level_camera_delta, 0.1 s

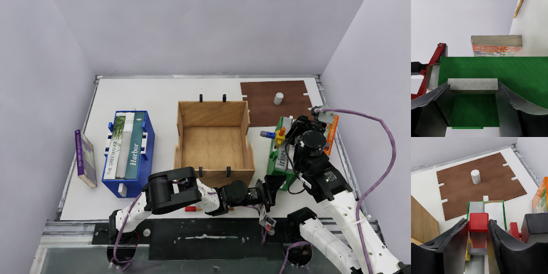R 305 663 443, 25 16 96, 96 11 -27, 20. L 268 830 309, 99 0 12, 0 100 -2, 50. Camera 944, 0 86 51, 100 0 0

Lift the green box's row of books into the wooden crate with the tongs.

R500446498512500505480 L496530500494499510458
